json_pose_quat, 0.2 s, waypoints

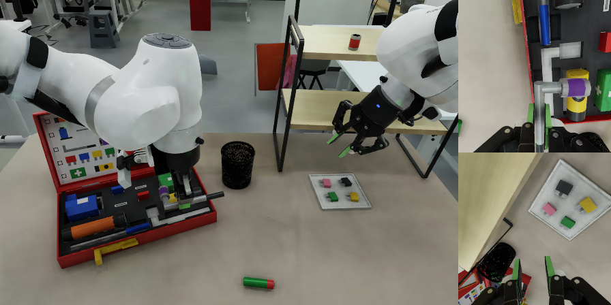R 501 -253 145, 17 40 -90, -74 -56 -39, 36. L 387 94 90, 6 0 -100, 95 29 6, 12. Camera -83 26 582, 79 -4 -61, -2 -100 3
{"right": {"position": [0.501, -0.253, 0.145], "rotation": [0.224, -0.882, 0.415, 0.008], "gripper": 0.036}, "left": {"position": [0.387, 0.094, 0.090], "rotation": [0.024, 0.595, 0.803, 0.019], "gripper": 0.012}}

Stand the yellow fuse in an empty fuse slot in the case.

{"right": {"position": [0.508, -0.274, 0.130], "rotation": [0.184, -0.858, 0.479, 0.008]}, "left": {"position": [0.393, 0.116, 0.073], "rotation": [0.001, 0.566, 0.824, 0.003], "gripper": 0.000}}
